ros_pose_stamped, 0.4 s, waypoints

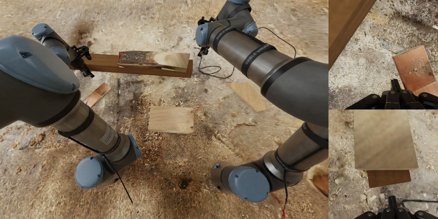R 665 -163 181, 5 26 -96, 98 -20 0, 0. L 535 512 110, 3 -11 -99, -84 -54 4, 0. Camera 69 2 769, 36 4 -93, 6 -100 -2
right_pose: {position: {x: 0.6653, y: -0.1627, z: 0.1809}, orientation: {x: -0.767, y: -0.628, z: -0.102, w: 0.086}}
right_gripper: {position: 0.0003}
left_pose: {position: {x: 0.5354, y: 0.5117, z: 0.1098}, orientation: {x: 0.878, y: -0.476, z: 0.038, w: 0.041}}
left_gripper: {position: 0.0000}

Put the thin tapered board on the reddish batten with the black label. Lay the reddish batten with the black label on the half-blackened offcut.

right_pose: {position: {x: 0.6646, y: -0.1628, z: 0.1807}, orientation: {x: -0.764, y: -0.632, z: -0.099, w: 0.084}}
right_gripper: {position: 0.0000}
left_pose: {position: {x: 0.4076, y: 0.5332, z: 0.0595}, orientation: {x: 0.951, y: -0.310, z: -0.001, w: 0.004}}
